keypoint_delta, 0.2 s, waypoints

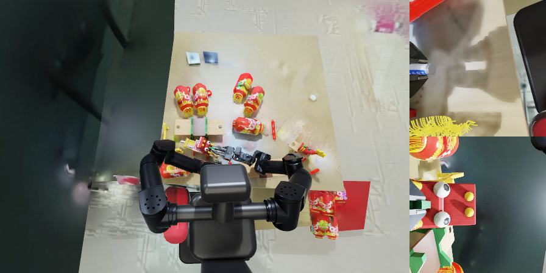R 49 1190 321, -94 8 32, 33 0 95, 10. L 66 1281 223, 4 96 26, -98 -2 22, 13. Camera 1326, -1 95 32, 100 1 0

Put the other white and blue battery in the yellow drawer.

R500500500503500510497500491 L500442505516502494489502494
